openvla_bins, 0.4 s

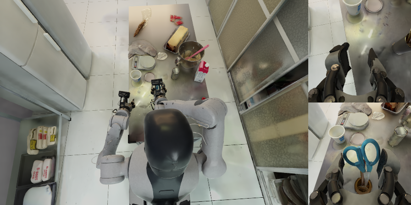R 22 -123 1052, -14 -70 70, 99 -13 7, 69. L -170 -18 1063, 12 -55 83, 99 13 -6, 34. Camera 1182, -1 -38 -93

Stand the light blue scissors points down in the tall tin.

130 150 157 128 129 129 59 128 128 128 128 128 128 74
